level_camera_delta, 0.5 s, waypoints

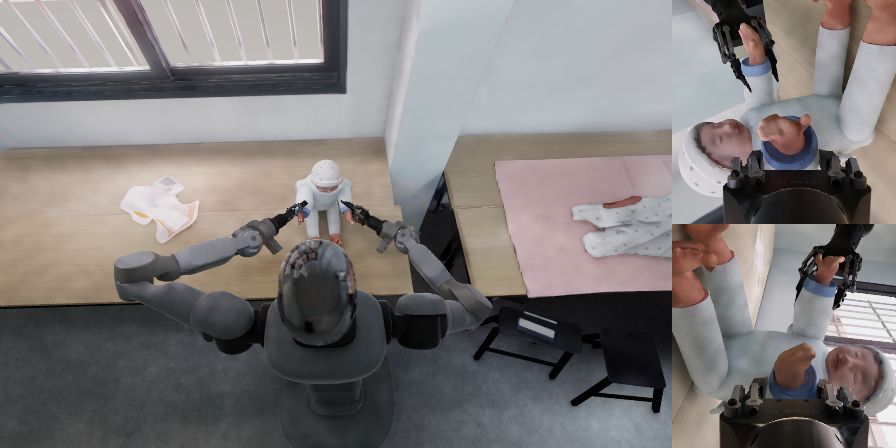R 5 1265 731, -84 -4 55, -1 -99 -10, 52. L -144 1227 715, 61 35 71, -54 84 4, 61. Camera 1406, -2 89 45, 100 2 0

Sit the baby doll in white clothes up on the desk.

R501502502500500499540 L502501498500500500540
